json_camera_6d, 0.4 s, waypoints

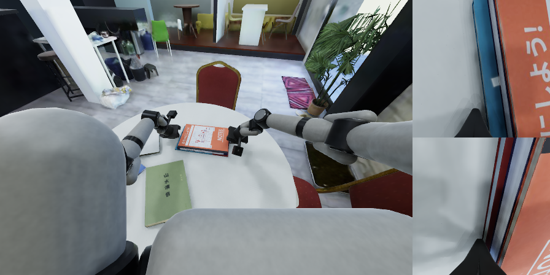R 129 23 776, -29 42 86, -94 -28 -19, 0. L -157 -11 812, 35 26 90, 93 5 -38, 0. Base. Camera 590, 0 -69 -72
{"right": {"position": [0.129, 0.023, 0.776], "rotation": [-0.164, 0.864, -0.476, -0.942, -0.281, -0.185], "gripper": 0.000}, "left": {"position": [-0.157, -0.011, 0.812], "rotation": [0.141, -0.964, 0.224, 0.926, 0.048, -0.375], "gripper": 0.000}, "base": [0.000, 0.000, 0.000]}

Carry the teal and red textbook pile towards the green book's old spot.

{"right": {"position": [0.125, 0.023, 0.777], "rotation": [-0.163, 0.865, -0.474, -0.941, -0.281, -0.189], "gripper": 0.000}, "left": {"position": [-0.149, -0.011, 0.811], "rotation": [0.136, -0.965, 0.225, 0.922, 0.040, -0.384], "gripper": 0.000}, "base": [0.000, 0.000, -0.002]}
